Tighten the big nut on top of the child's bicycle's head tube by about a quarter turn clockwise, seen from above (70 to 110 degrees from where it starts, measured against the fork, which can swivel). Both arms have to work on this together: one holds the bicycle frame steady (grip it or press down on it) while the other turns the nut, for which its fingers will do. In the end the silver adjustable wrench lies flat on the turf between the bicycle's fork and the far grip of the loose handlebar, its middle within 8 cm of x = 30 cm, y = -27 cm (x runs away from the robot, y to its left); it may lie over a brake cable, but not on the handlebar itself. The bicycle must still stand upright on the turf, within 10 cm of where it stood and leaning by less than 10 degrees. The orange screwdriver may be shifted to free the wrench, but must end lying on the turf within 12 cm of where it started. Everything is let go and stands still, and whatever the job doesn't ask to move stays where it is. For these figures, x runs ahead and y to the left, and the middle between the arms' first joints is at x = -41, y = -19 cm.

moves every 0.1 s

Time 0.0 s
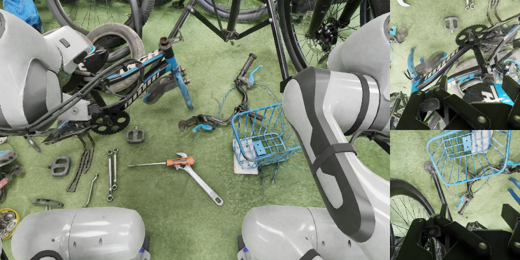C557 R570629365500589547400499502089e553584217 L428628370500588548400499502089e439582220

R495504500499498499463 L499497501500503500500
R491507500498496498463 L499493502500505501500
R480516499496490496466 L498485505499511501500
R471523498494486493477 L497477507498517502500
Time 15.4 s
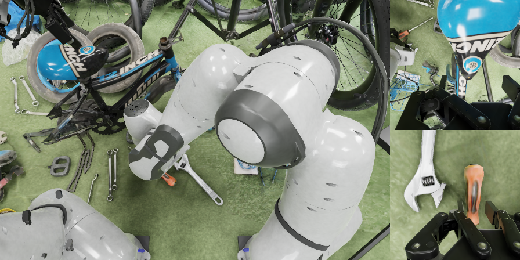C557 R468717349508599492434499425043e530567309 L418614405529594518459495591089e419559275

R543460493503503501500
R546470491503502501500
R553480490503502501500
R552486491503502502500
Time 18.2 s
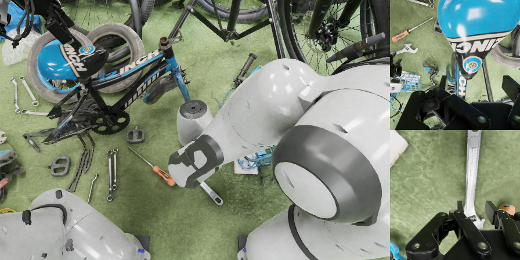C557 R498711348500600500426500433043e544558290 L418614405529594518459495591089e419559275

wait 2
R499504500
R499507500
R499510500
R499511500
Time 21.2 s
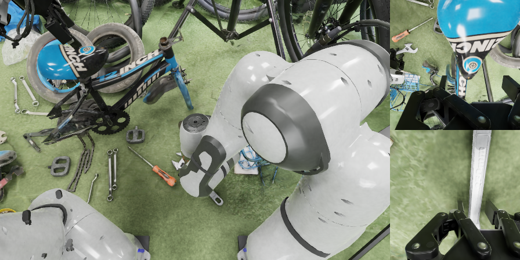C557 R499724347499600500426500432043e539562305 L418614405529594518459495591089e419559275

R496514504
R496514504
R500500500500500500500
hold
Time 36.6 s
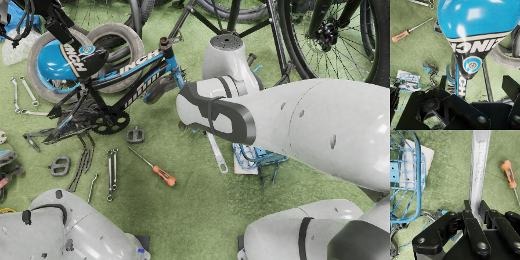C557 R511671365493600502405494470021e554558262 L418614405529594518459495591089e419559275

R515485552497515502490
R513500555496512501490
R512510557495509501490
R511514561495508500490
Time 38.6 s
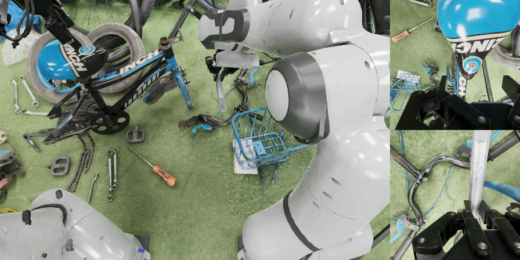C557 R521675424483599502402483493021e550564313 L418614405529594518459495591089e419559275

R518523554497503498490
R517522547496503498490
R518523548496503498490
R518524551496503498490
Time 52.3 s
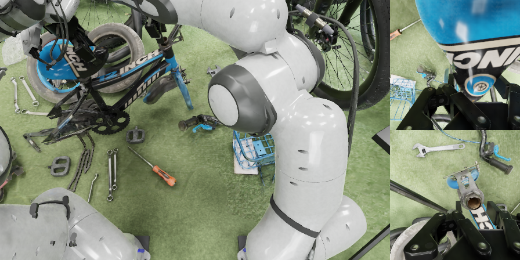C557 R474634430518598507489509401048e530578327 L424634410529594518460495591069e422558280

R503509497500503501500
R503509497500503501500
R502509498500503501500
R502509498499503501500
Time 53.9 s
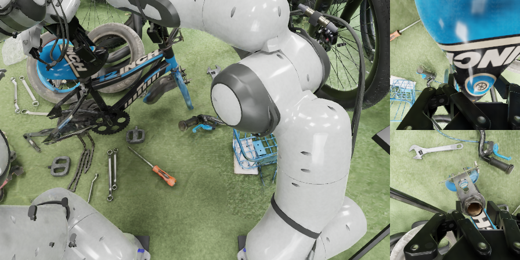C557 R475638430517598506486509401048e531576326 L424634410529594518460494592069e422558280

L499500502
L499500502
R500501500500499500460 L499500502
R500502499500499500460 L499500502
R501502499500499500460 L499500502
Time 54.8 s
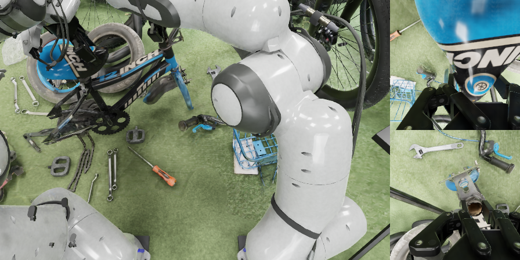C557 R475638430517598507486509401031e531576326 L424634410529594518460494592068e422558280

R501501499502512501490 L499500502
R501501499504526501490 L499500502
R501501499506538502490 L499500502
R501501499508549503490 L499500502
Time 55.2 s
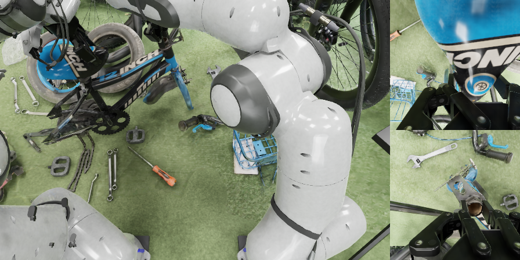C557 R475638430517598507466512407031e531576326 L424634410529594518460494592068e422558280

R501501499509556503490 L499500502
R501501499510560503490 L499500502
R501501499510562504490 L499500502
R501501499510561504490 L499500502
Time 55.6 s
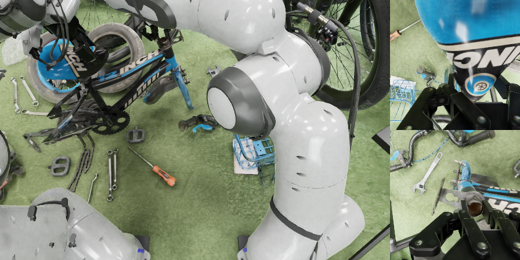C557 R475638430517598507415518451031e529576325 L424634410529594518460494592068e422558280

R501501499509559504490 L499500502
R501501499508551503490 L499500502
R501501499506543502490 L499500502
R501501499504532501490 L499500502
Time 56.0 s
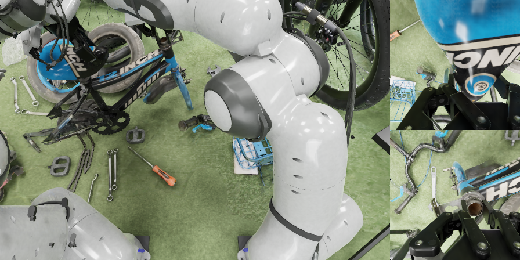C557 R474638430517598508401517500031e528576324 L424634410529594518460494592068e422558280

R501501499503523501490 L499500502
R501501499501514500490 L499500502
R501501499500507500490 L499500502
R501501499499503500490 L499500502
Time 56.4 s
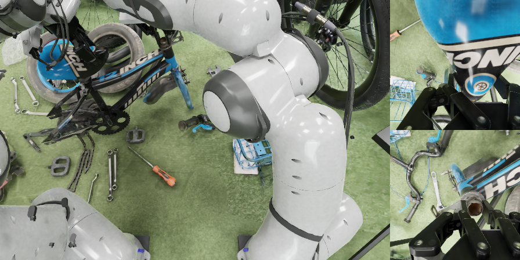C557 R474638430517598508402515515031e528576324 L424634410529594518460494592068e422558280

L499500502
L499500502
L499500502
L499500502
L499500502
R501500499499501499517 L499500502500499500521
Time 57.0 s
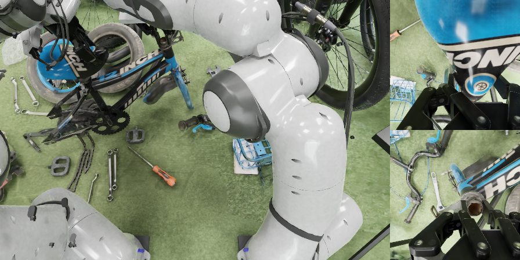C557 R474638430516598508402515516031e528576324 L424634410529594518460494592068e422558280

R501500499499501499517 L499500502500499500521
R501500499499501499517 L499499502500499500521
R500499499499500499510 L499500498498500500514
R498497498 L500500493496500499505
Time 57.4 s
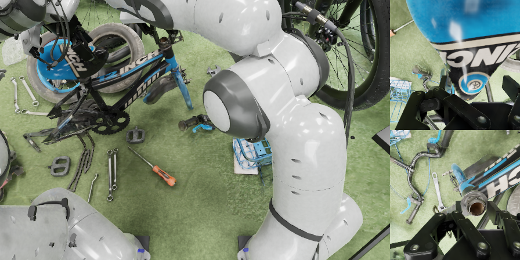C557 R475638430517598507403515517048e528576324 L423634412528594521459491591089e422558280

R497494499 L500498492496501499500
R495485499 L499491491496501499500
R493477499 L497484490496501499500
R490460499 L493469488497501499500
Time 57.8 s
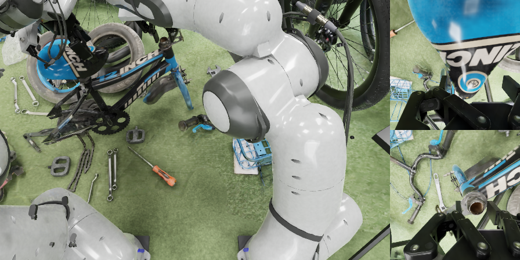C557 R475635428518598506403516517048e527576324 L422631411528594521459492591089e421558279

R487447499 L490458485497501499500
R487453502 L490456484497501499500
R488467505 L493461484497501499500
R491483509 L496469485497501499500
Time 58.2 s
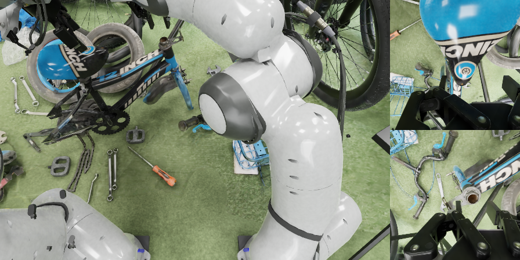C557 R473620426517598507403516518048e526577324 L418620410528594521459491591089e420559277

R493494511 L499477486496501499500
R494497511 L500483487496501499500
R495498510 L501487489496501500500
R496498508 L502489489496501500500
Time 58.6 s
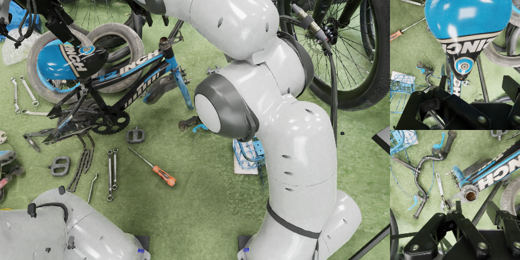C557 R472619426517598506403516518048e524579326 L416615409528594521459491591089e420559277

R496499507 L502489489496501500500
R497499507 L502489489496500499500
R498500506 L501489489497500499500
R498500506 L502491489497501499500
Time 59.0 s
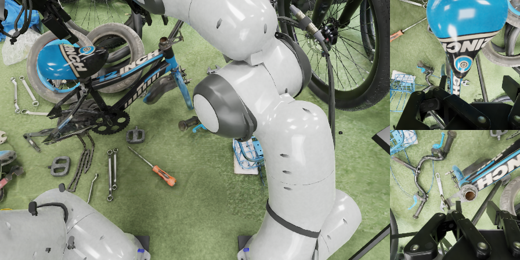C557 R472619427517598506403516518048e524580327 L416613408528594521459492591089e420559277

R498500506 L503493489497501499500
R499499505 L504495489496501499500
R500499504 L505497490496501499500
R500499502 L505497490496501499500
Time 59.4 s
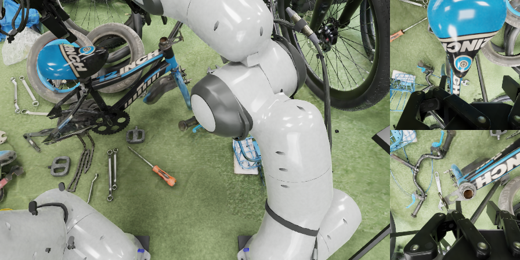C557 R471619428517598506403516517048e523582329 L415611408528594521459492591089e420559276

L505498491497501499500
R502499500 L505498491497501499500
R502499500 L504498492
L503498494
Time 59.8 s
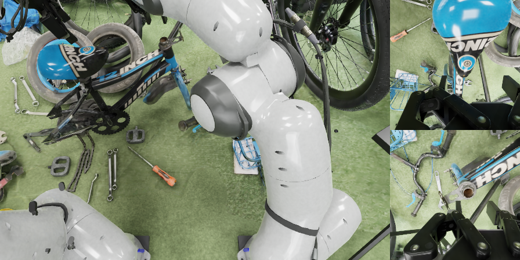C557 R471619429517598507403516516048e522583329 L416611406528594519459494591089e420559276

L502498497
hold
hold
hold
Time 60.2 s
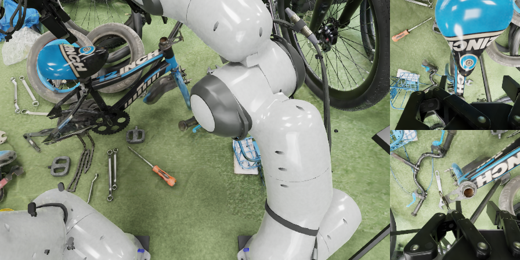C557 R471619429517598507403516516048e522583329 L417611406529594518460495591089e420559276

hold
hold
hold
hold
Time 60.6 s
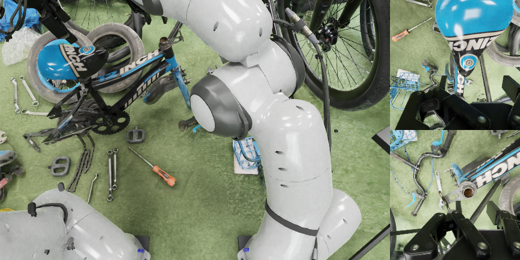C557 R471619429517598507403516516048e522583329 L417611406529594518460495591089e420559276

hold
hold
hold
hold
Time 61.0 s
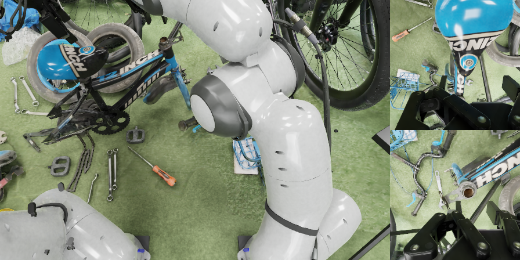C557 R471619429517598507403516516048e522583329 L417611406529594518460495591089e420559276

hold
hold
hold
hold
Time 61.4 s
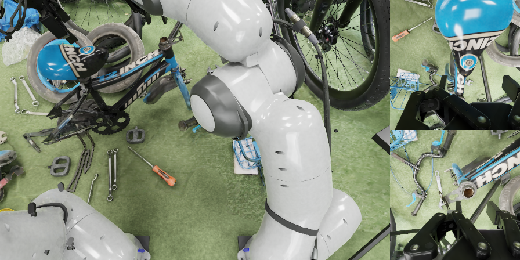C557 R471619429517598507403516516048e522583329 L417611406529594518460495591089e420559276

done
